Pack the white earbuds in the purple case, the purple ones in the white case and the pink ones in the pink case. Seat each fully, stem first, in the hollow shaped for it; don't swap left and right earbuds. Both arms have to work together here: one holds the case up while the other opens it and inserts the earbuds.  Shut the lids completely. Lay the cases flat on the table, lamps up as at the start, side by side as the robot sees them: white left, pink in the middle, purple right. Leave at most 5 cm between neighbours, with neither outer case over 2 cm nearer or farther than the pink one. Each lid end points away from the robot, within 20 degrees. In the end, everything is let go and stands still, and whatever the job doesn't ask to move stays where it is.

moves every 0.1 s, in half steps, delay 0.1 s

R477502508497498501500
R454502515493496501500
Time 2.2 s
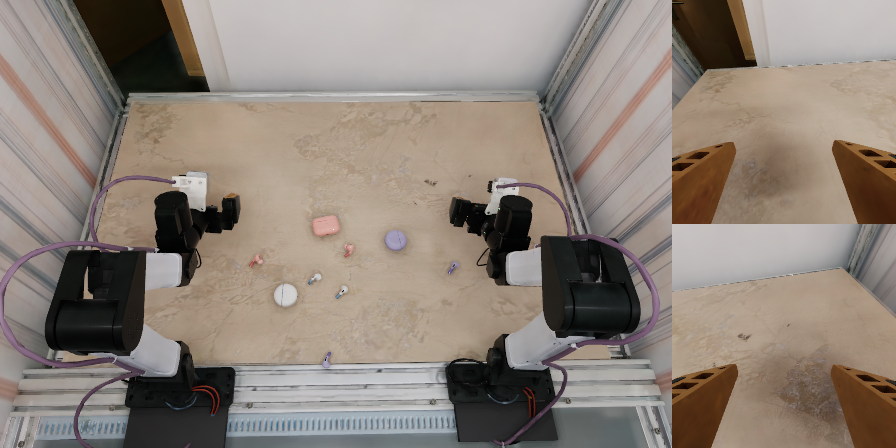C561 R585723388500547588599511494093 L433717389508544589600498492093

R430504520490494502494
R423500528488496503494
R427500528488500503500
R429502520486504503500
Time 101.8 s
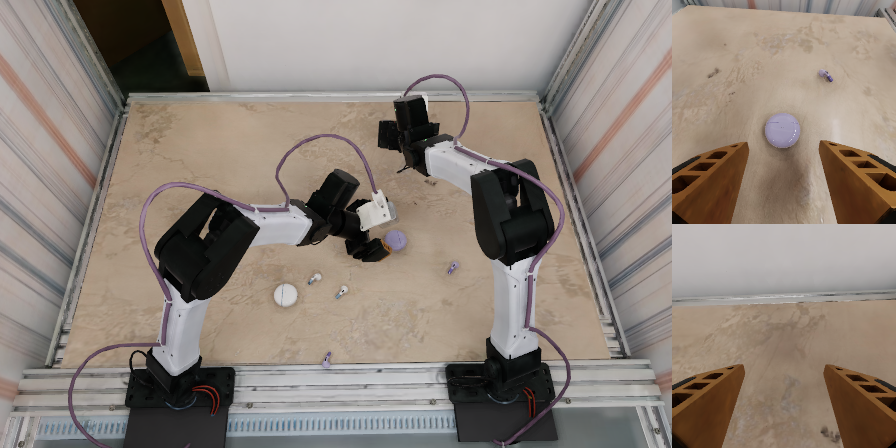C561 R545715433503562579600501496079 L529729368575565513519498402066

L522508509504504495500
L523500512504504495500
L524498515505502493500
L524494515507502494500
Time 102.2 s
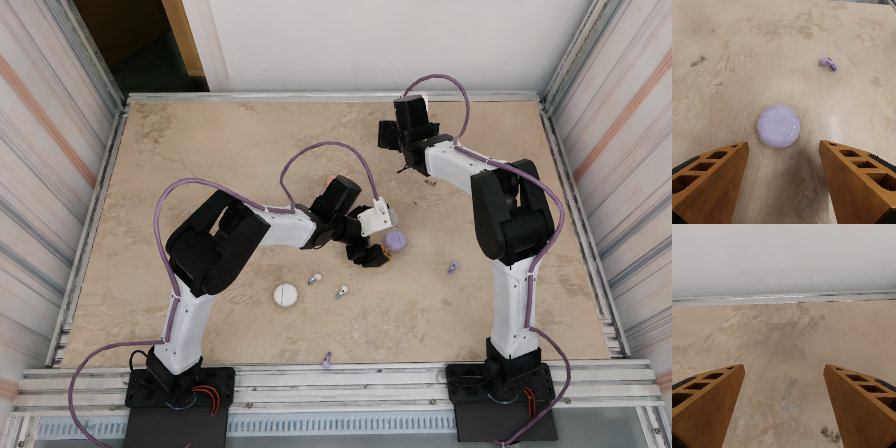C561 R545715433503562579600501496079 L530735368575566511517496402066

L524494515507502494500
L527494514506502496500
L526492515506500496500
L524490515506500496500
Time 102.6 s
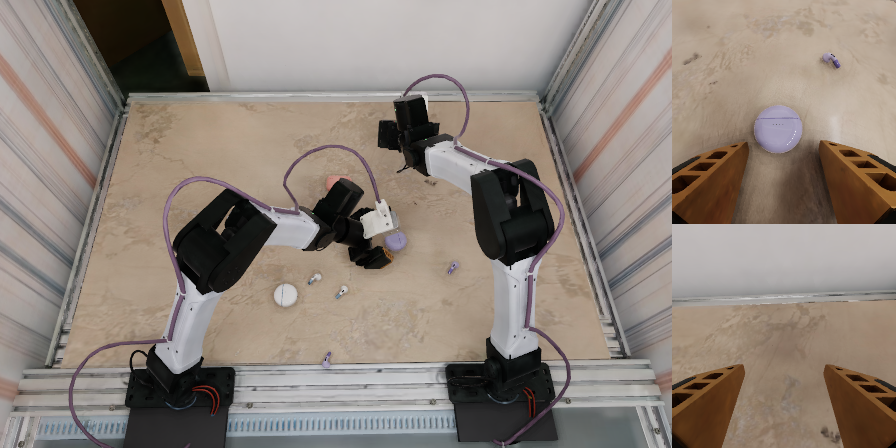C561 R545715433503562579600501496079 L532737368575565510516497401066

L522488516506500496500
L521490518504498495500
L519490517
L518492514
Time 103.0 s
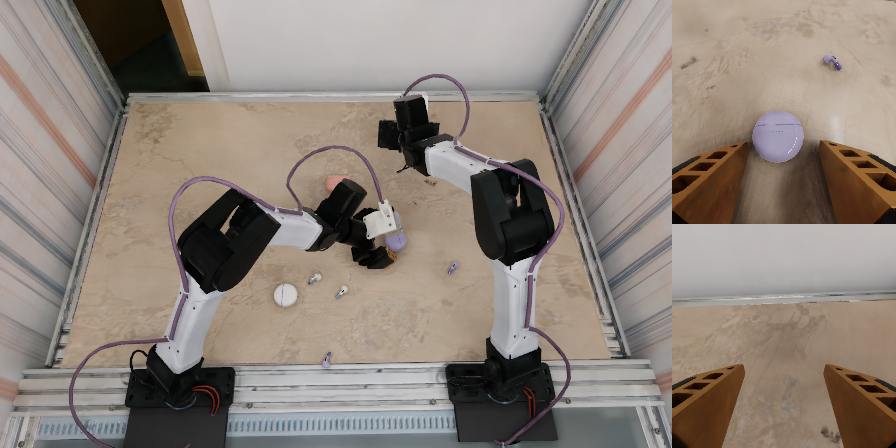C561 R545715433503562579600501496079 L534737369576564511516498401066

L519494512
L517494512
L513494510
L511494511
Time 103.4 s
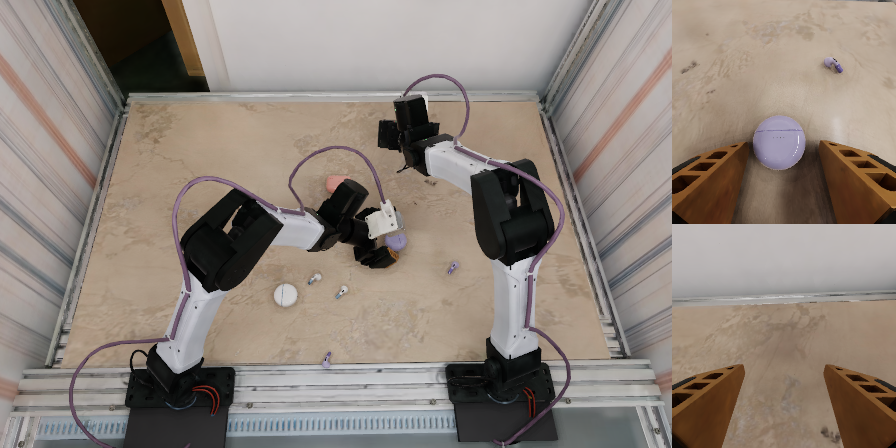C561 R545715433503562579600501496079 L535737369576564511515499401066

L509494510
L509494510
L509494510
L509494510
L509494510
L507494509
L503494508
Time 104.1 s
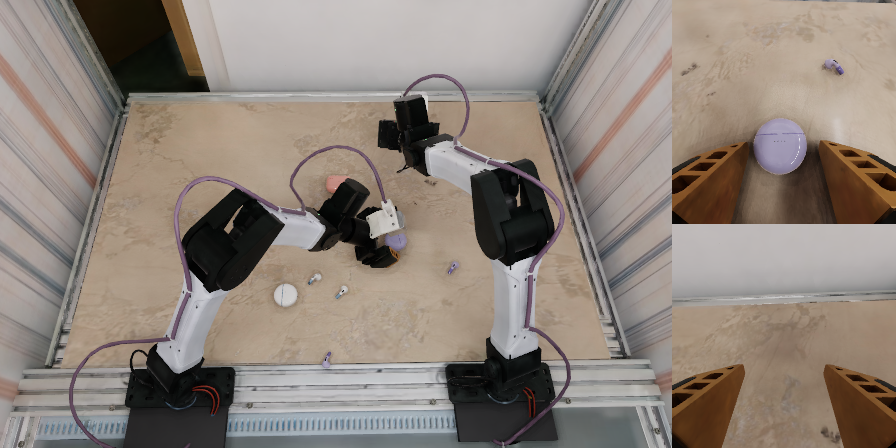C561 R545715433503562579600501496079 L536737369577563511515499401066

L502496505
hold
hold
L497504501
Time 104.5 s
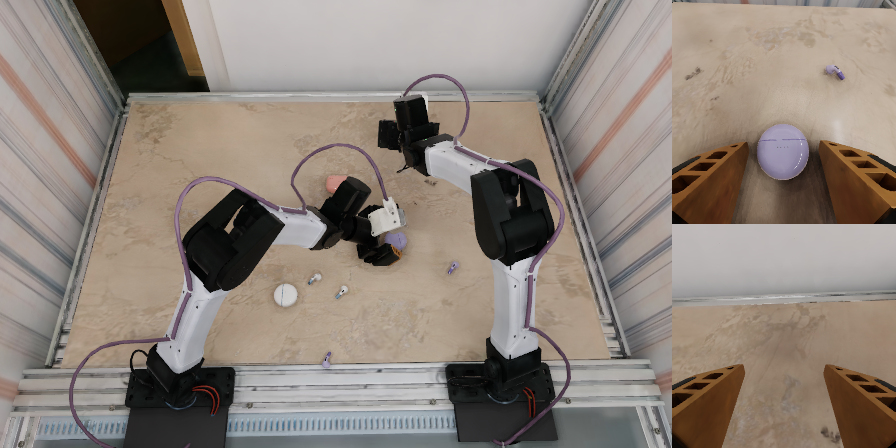C561 R545715433503562579600501496079 L536736370577562511515498401066

L497504501
L496504500
L496504500
L496504500
L496504500
L496504500
L496504500
L497502501
hold
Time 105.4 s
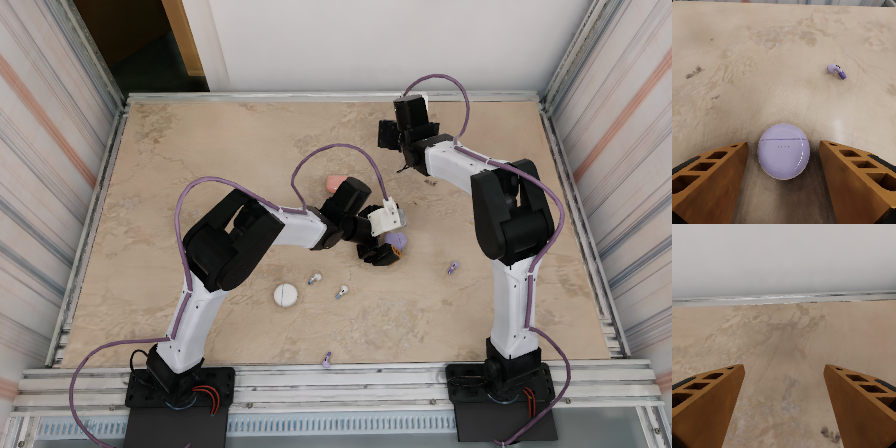C561 R545715433503562579600501496079 L536736370577563512516499401066

hold
hold
hold
L500498500500500500460
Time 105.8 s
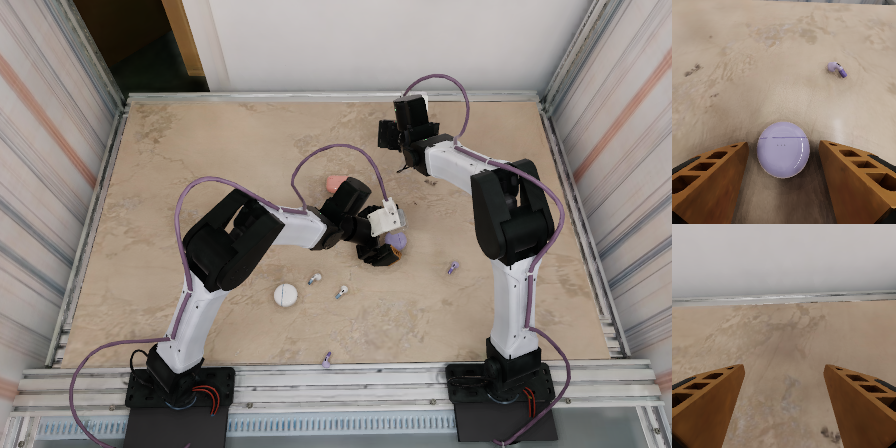C561 R545715433503562579600501496079 L536737370576563512516498401066

L500498500502500501460
L500498500502500501460
L499498502502500501460
L500498500500500500460
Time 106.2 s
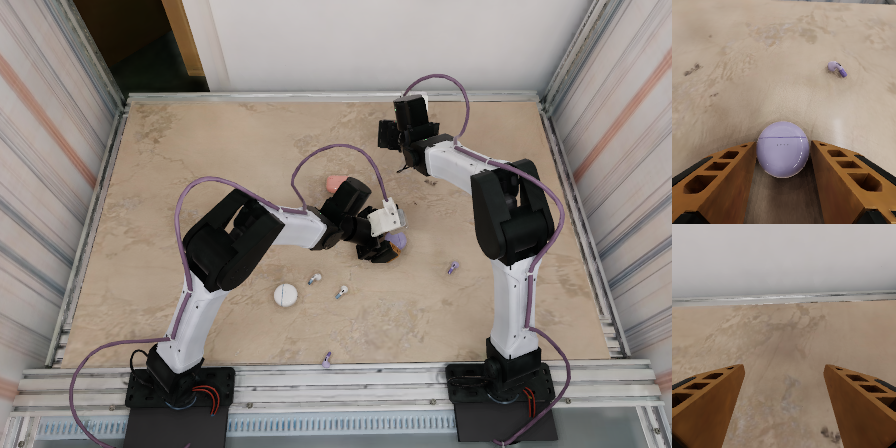C561 R545715433503562579600501496079 L536737370576564512516498401049

hold
hold
R506486487498504506490 L500482500
R512472472493510510490 L499466502
R520454452487516514473 L503452503503500499490
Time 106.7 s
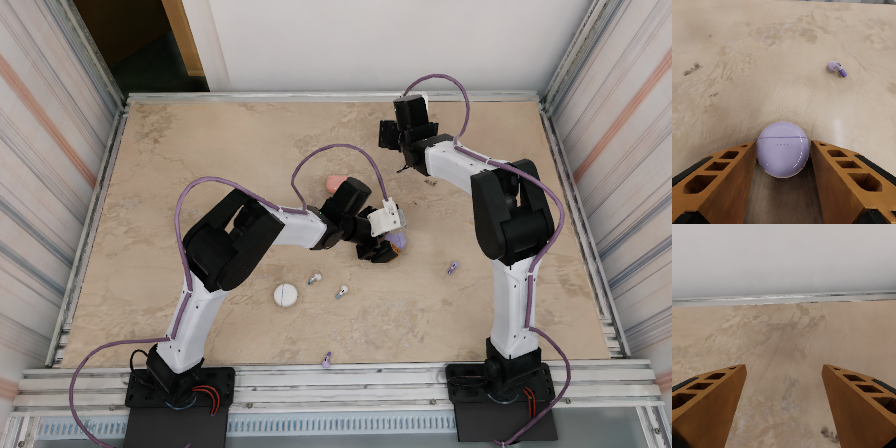C561 R545714433502562579600502495072 L536737370576564511516498401049

R529442432481522518479 L505438504506500496490
R531448426480522517489 L507430505507498494490
R535460417475524518479 L517418512514494488490
R539476410471526516479 L531410520521492481490
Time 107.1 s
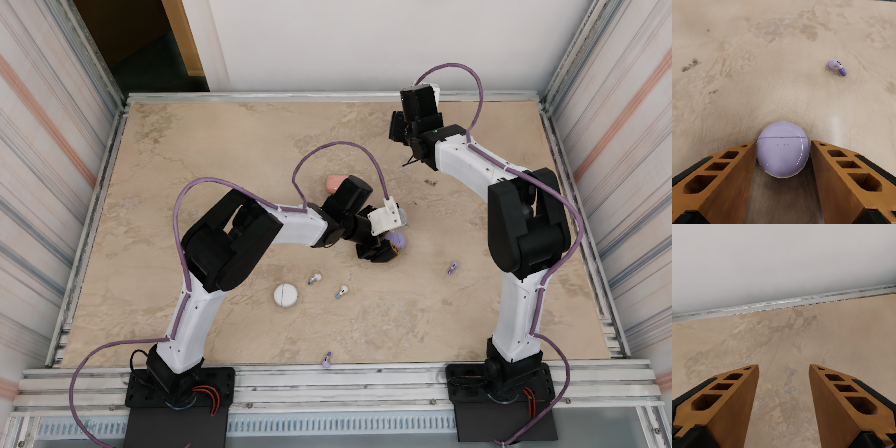C561 R547703427503563578599510488044 L535736370574566511517497402049

R543486405470526515489 L540406524525490476490
R545486400470528515481 L546402530532486470490
R547486396470528515481 L549400534535484465490
R549494395468528513491 L546400535535482463490
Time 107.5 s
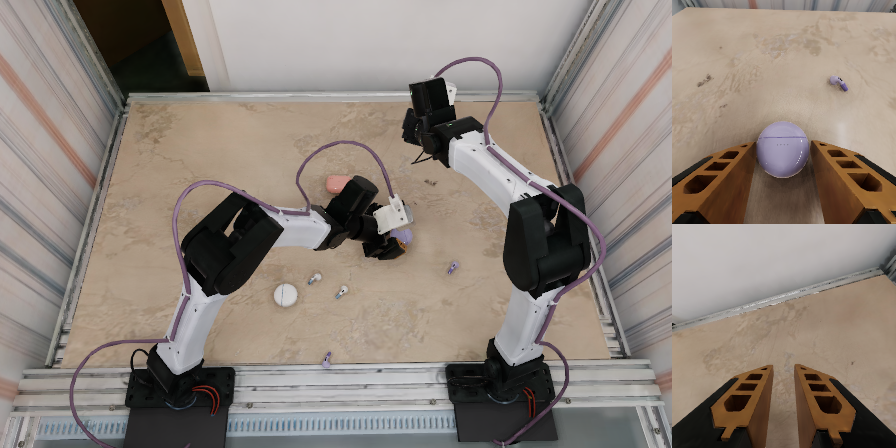C561 R550694417504568573596517478014 L540732371576562518522502402049

R551500391467530512492 L542404533534482462490
R552506388465530511493 L537410531534482462490
R551508387466528509500 L535416530533482464490
R551506385467528510500 L535422526531482463490
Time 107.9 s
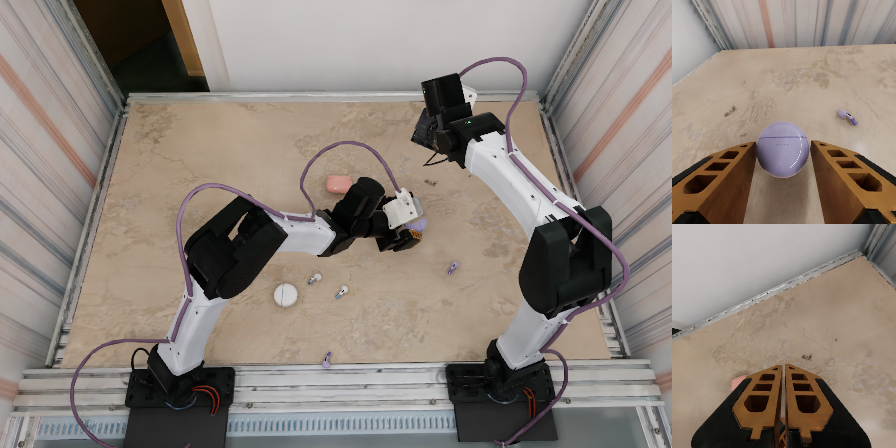C561 R555687406507573568592523467000 L547723375582548531529511405049

R550506382468530508500 L533430525531480463490
R550512382468530508500 L529442523528480466490
R551516380466530507500 L532444527528478464490
R552520379465530505500 L537436531533476460490
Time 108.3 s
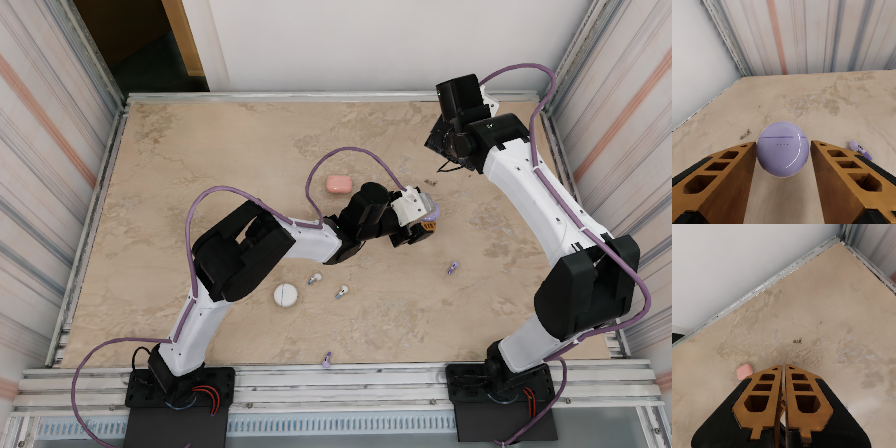C561 R559680394508577563586527456000 L552716377585533542538518409049

R544526401469524502500 L530434530528480464490
R540530413471520501500 L534416532533478460490
R536534422472518499500 L535402535537476455490
R530536435475516498500 L543394536539474449490
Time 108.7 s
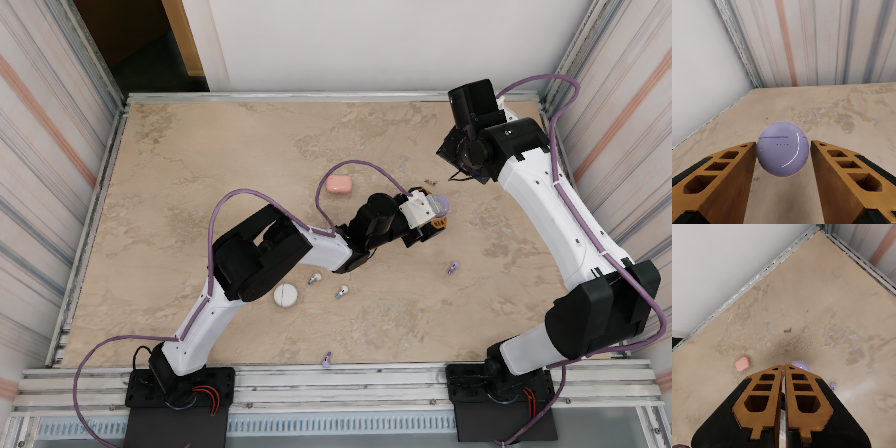C561 R563677384510580558581528448000 L558713380584519552547523415049

R525534446477512497500 L541400531539472449490
R523536457479510498500 L536404528539472449490
R521536461480508496500 L529404528539470449490
R520534463480508496500 L518410523538470451490
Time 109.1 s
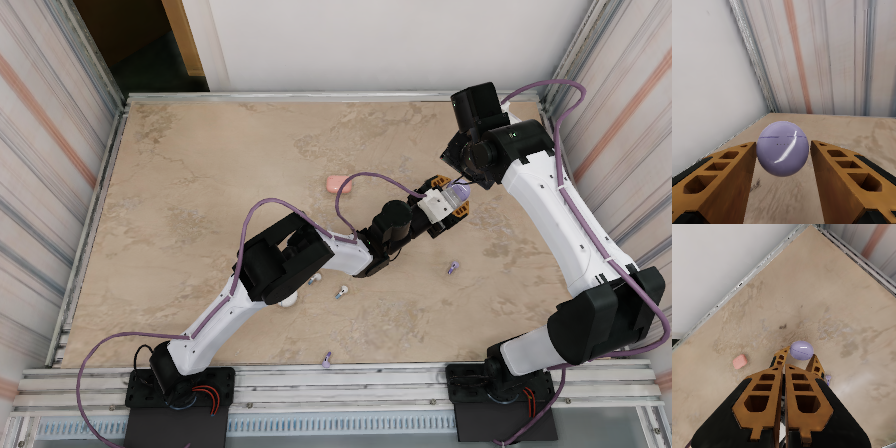C561 R564678381511582556579527445000 L569703385578491562562524425049

R518534464480508496500 L507418518537470455490
R519534465482508497500 L496432509529474462490
R519532467483506495500 L489444506524478469490
R520538474483506495500 L483456504516484478490
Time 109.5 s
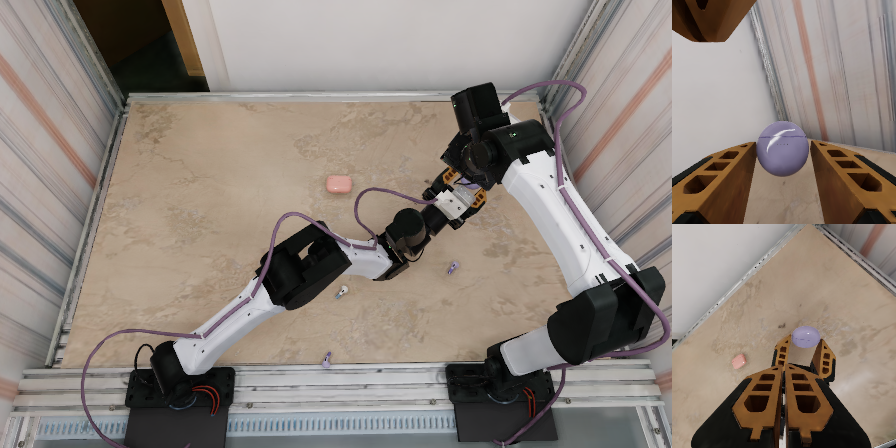C561 R564678380511583555578527444000 L573697387569472567572522434049

R522544479483506495500 L481466503513488484490
R525548482483506495500 L482474501509492489490
R522550485485506496500 L486478498508494491490
R519548491485504496500 L487480499508496491490
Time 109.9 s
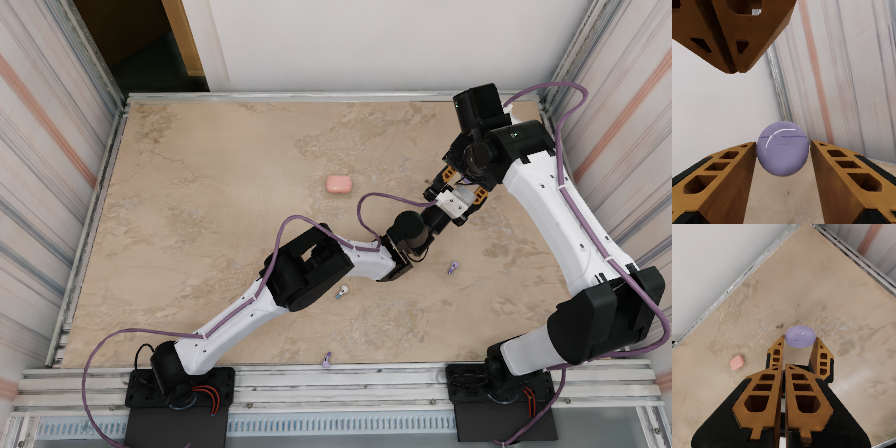C561 R566679380512583554578526443000 L572695388565467568576521438049

R516548494486502496500 L488482497508496492490
R516548498486502496500 L488482497508496492490
R515550496487502494500 L490482498508496492490
R511546494485502494500 L490484498508496492490
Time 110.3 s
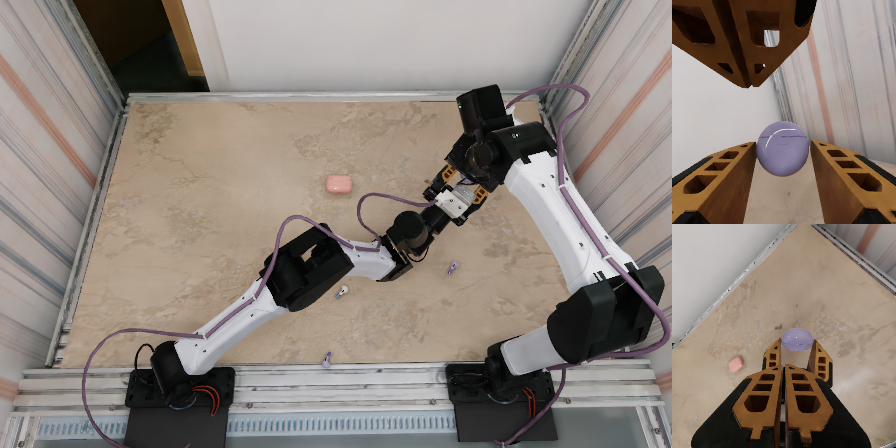C561 R567680381512583554577527442000 L572694388565467569576521438049

R510546491485500494500 L490484498508496492490
R511544489485500494500 L490484498508496492490
R511542489485500494500 L490484498508496492490
R512544488485502496500 L490484498508496492490
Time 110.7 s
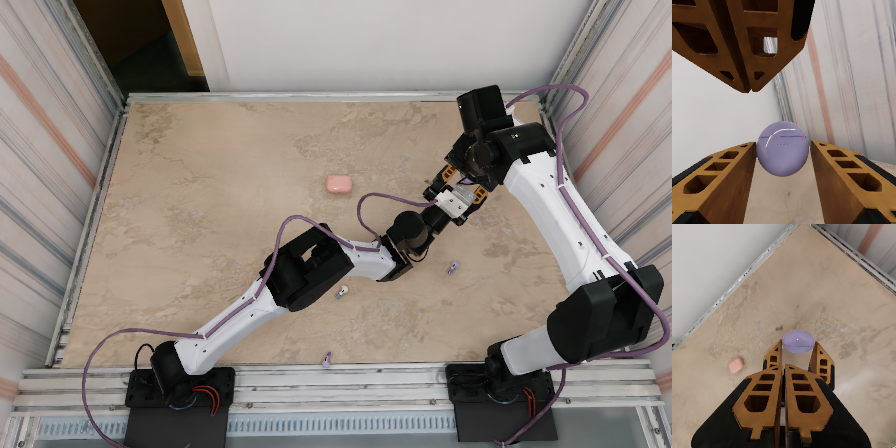C561 R567681382512583555577527442000 L572694388564466569576520439049

R510542487485502496500 L490486498507496494490
R510542487483502495500 L493488497504498495490
R511544485483502493500 L496492498
R511542485483502493500 L498496499
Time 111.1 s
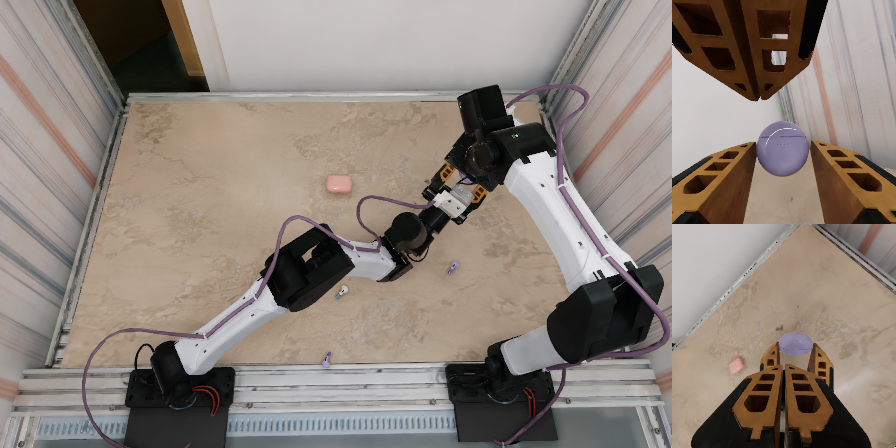C561 R567681382512583555577527442000 L571692388562462569578520440049

R511542485483502493500
R511542485483502493500
R511542485483502493500
R511542485483502493500
R511540485485502494500
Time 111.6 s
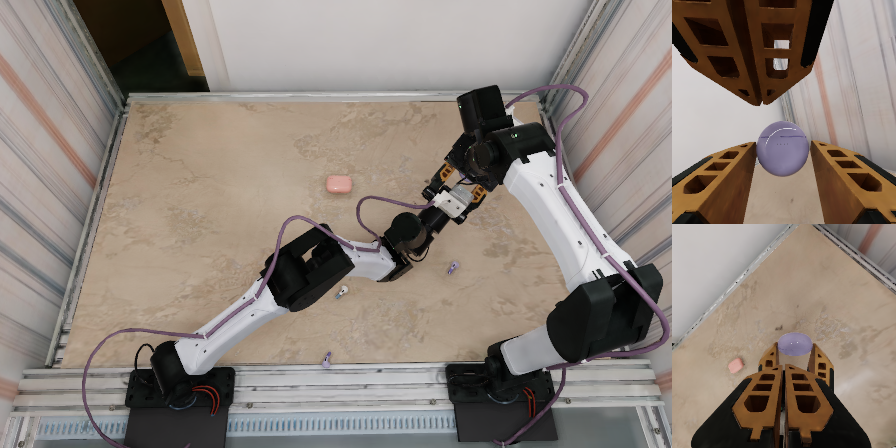C561 R567682382512583554577526442000 L571692388562462568578520440049

R510528487489502495500
R509514489493502497500
R508506492
R508506492
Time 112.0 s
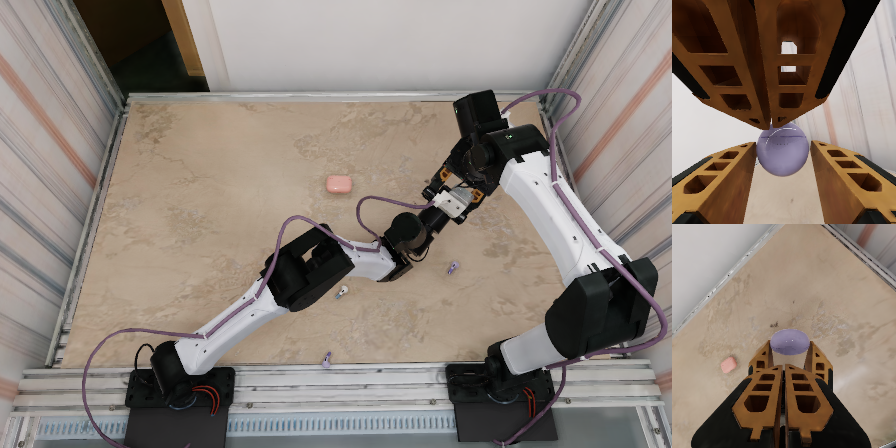C561 R567685381513585551577523441000 L571692388562462568578520440049

R508506492
R508506492
R508506492
R508506492
R506504492
R505502493
R504502495
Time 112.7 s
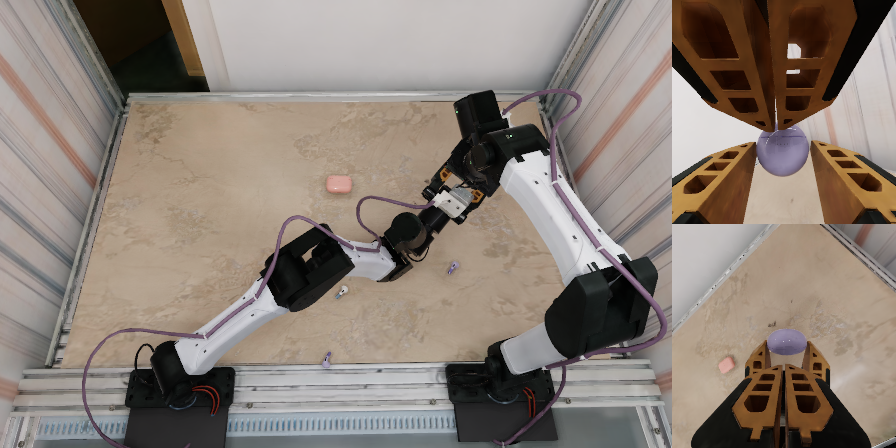C561 R568686380514586549577522440000 L571692388562462568578520440049

R503502497
R503502497
R509510508502500496500
R517520522504500495500
R519522528504500495500
R513516536508500497500
R508502536510498498500
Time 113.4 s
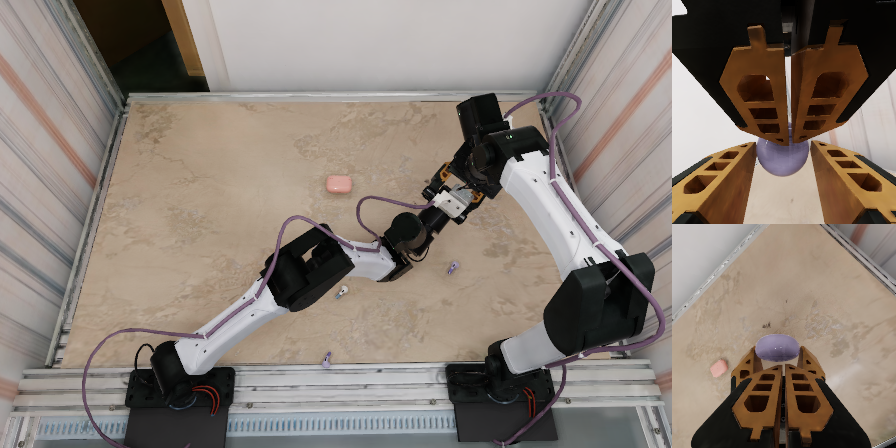C561 R571690382516587547577519439000 L571692388562462568578520440049

R507496534511498500500
R507492529511498500500
R510490533511500500500
R511488535512500498500
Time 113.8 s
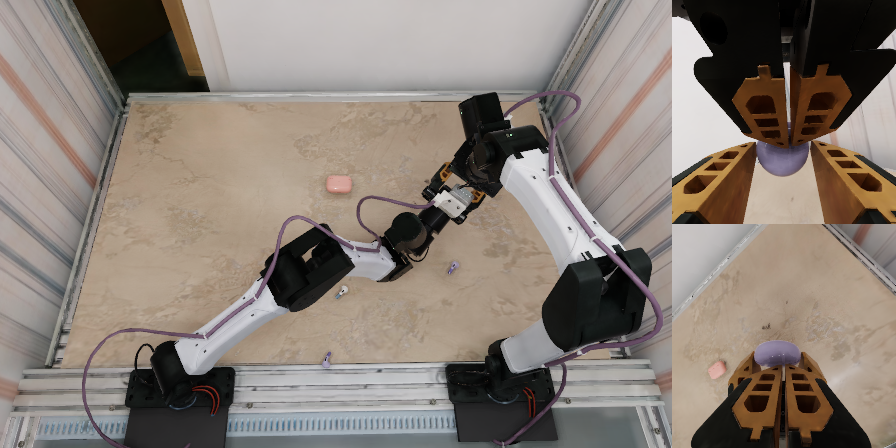C561 R571691382515587547578519440000 L571693388562463569578520440049

R513486536512502498500 L499496497
R514480539513502499500 L499492497
R515476541515502500500 L497488497
R517472542516504498500 L497486497
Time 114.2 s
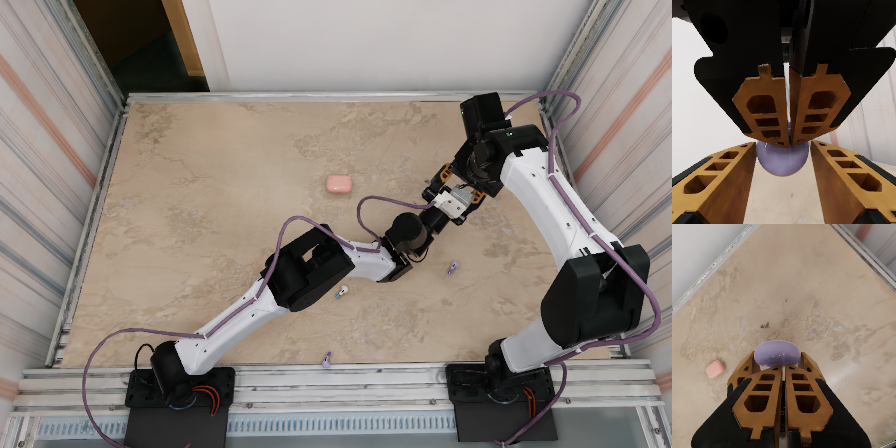C561 R571692383514588545578518441000 L571694388563465569578521440049

R519468543517504496500 L497484497504500495490
R521466544517506496500 L495482496504502495490
R522464544519506495500 L498482495504502495490
R523460543519506495500 L499482493504502495490
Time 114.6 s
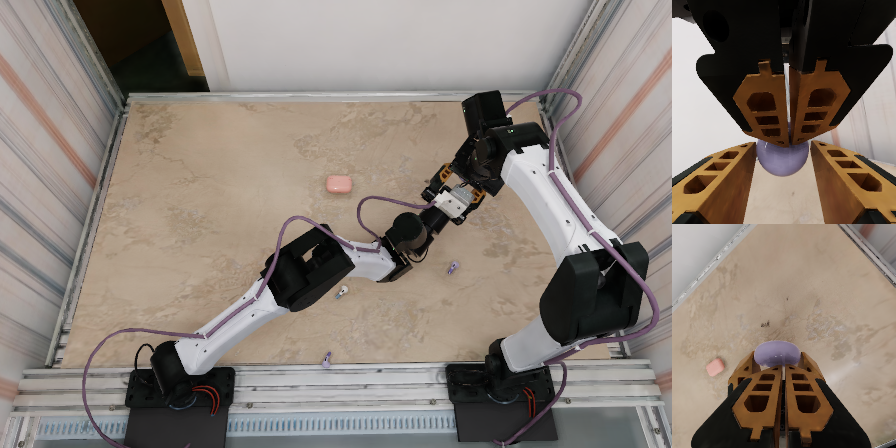C561 R571692383512589544579519441000 L571695389562465570578521441049

R522458540519506495500 L499482493505502493490
R516450529518504494500 L499482493505504493490
R507446518515502496500 L499482493504504495490
R503454512512502497500 L501488494
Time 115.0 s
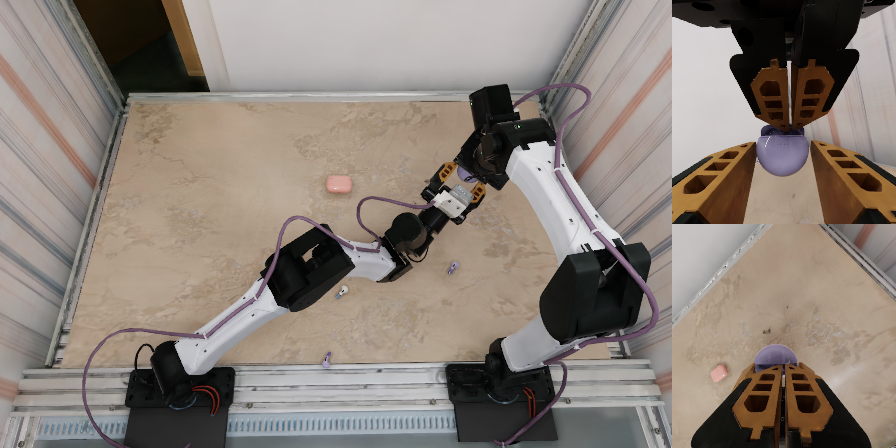C561 R574688386514587548577521440000 L570693388561463570579520442049

R503464508508502497500 L502494494
R505474504506502496500 L503496497
R503476503506500496500 L503498497
R503478503506500496500 L503498497
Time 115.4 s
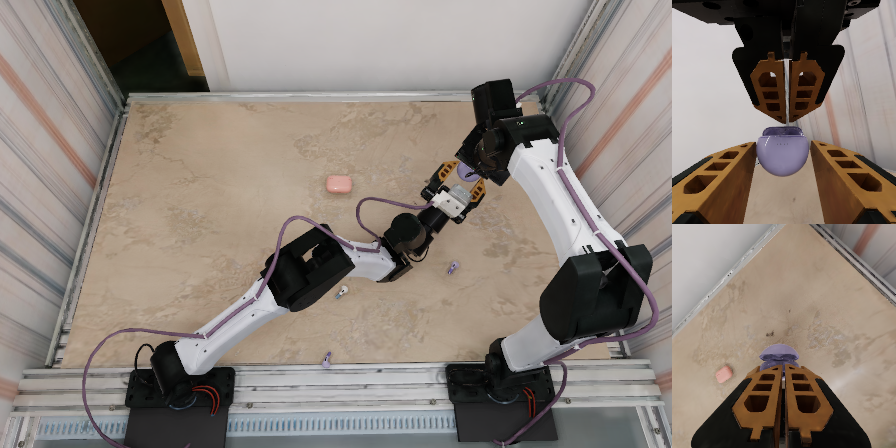C561 R574686387514586549577521440000 L570692388561462570579520442049

R502478505506500496500 L504498495
R503478503506500496500 L506498496
R503478503506500496500 L505500498
R502478505506500496500 L503500497
R502478505506500496500 L505498498
R502478505506500496500 L505500498
R502478505506500496500 L506498496
R502478505506500496500 L506500496
R503480503505500498500 L505498498
R502486501 L505498498
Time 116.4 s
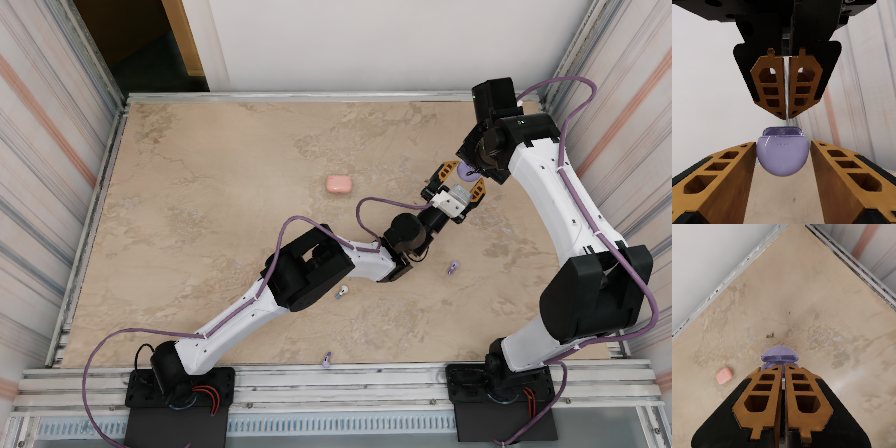C561 R574685387515585550577522440000 L570692388561462570579519442049

R500492500 L505500498
R498492499 L505498498
R500492500 L505498498
R500492500 L506498496
R500494500 L505498498
R498494499 L505498498
R498494499 L505500498
R498494499 L505498498
R500494500 L505498498
R500494500 L505500498
R502474496 L505500498
R504456491 L505500498
R506440487 L505498498
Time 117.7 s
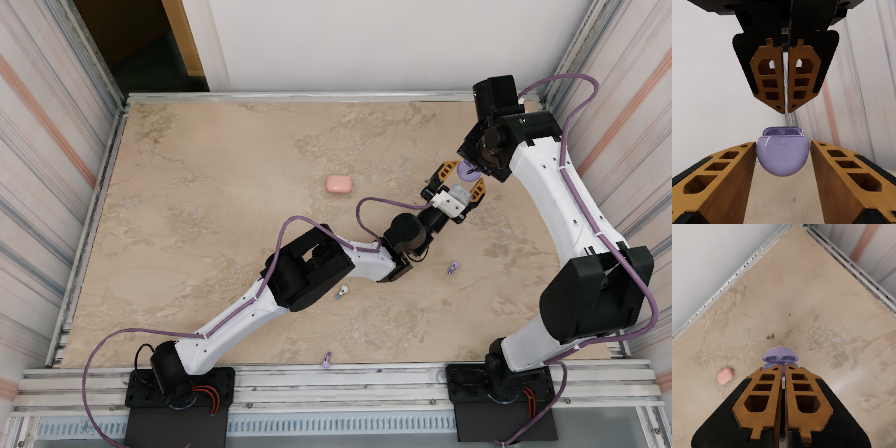C561 R575683387515585551577522441000 L570692388561462570579519442049

R508438482 L506500496
R506462481 L494510508492502508490
R507486483 L482522521486500512490
R506506487494502499500 L464536534479498519490
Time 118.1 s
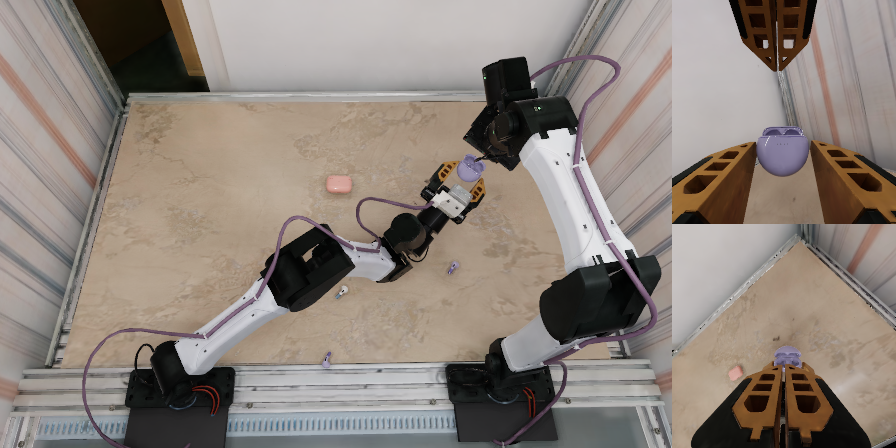C561 R575673386515584553578523442000 L570695388562464570578520441049

R504508491 L448532545472496521490
R504504495 L440508555473494517490
R482516497496500505514 L429478563479494508490
R460530496492500509507 L427468564483496504490
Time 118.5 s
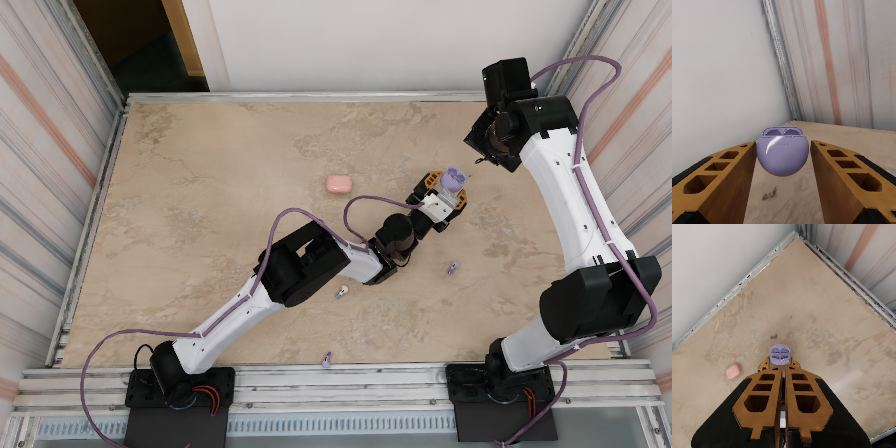C561 R575673385515584552578522441003 L562706393563482576578523441049

R441542496490500513505 L423476563483498504490
R445544496490500513500 L443480547488500503490
R440552492487502516505 L443476547491502501490
R433558489484504517505 L441470547494504498490
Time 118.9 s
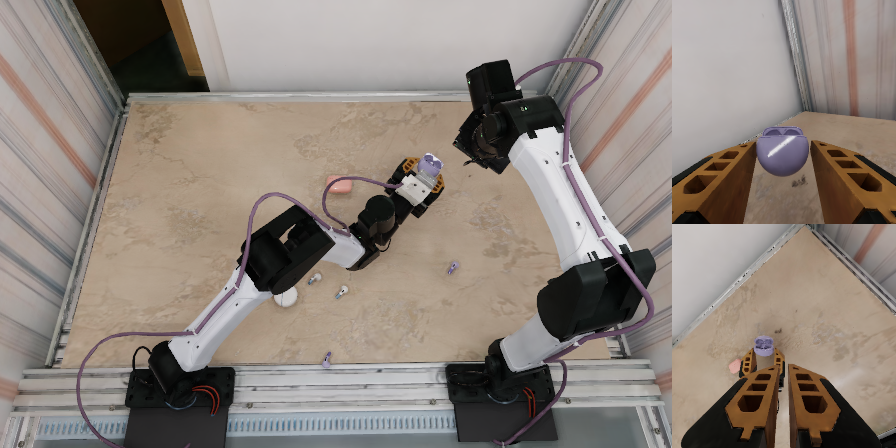C561 R568676385512586550578523442008 L552708402561488579579522443049

R417568486481502520500 L430464553497506497490
R428562485483502519500 L439456546498504495490
R432562480481504520506 L435450544499504493490
R430560476481506520506 L435446540501504492490
